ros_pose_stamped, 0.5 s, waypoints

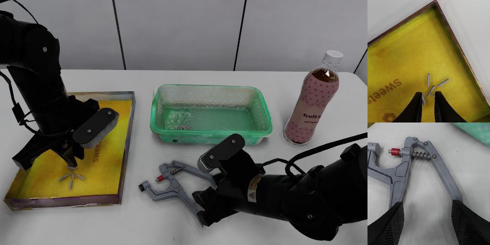R 272 -49 34, 51 47 -72, 67 -74 0, 49. L 308 204 78, -1 0 -100, -89 45 1, 12. Camera 15 2 445, 73 0 -68, 1 -100 1
right_pose: {position: {x: 0.2720, y: -0.0487, z: 0.0339}, orientation: {x: -0.864, y: -0.334, z: -0.350, w: 0.138}}
right_gripper: {position: 0.0489}
left_pose: {position: {x: 0.3085, y: 0.2037, z: 0.0783}, orientation: {x: 0.526, y: -0.851, z: -0.002, w: 0.007}}
left_gripper: {position: 0.0116}

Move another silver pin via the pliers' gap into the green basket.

right_gripper: {position: 0.0485}
left_pose: {position: {x: 0.3078, y: 0.2053, z: 0.0613}, orientation: {x: 0.499, y: -0.866, z: -0.008, w: 0.004}}
left_gripper: {position: 0.0106}
